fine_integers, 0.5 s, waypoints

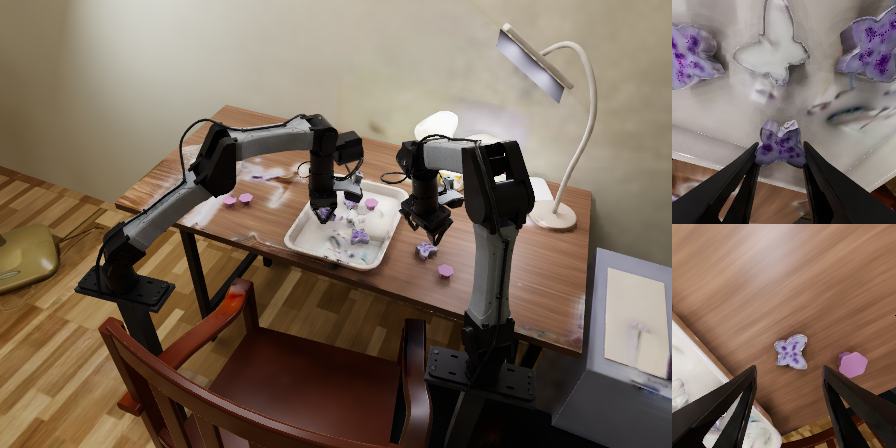R 310 -238 65, 12 -13 -98, -61 -79 3, 67. L 340 30 37, 1 -2 -100, -93 -37 0, 46. Camera -608 -261 872, 72 20 -66, 27 -96 2
30969,-23833,6501,28849,-9847,2448,6683,34014,2963,3720,25888,-17638,216,4626

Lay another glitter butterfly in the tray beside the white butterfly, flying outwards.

30957,-23955,6613,28905,-9850,2570,6760,33966,2624,5368,25643,-17599,663,3564
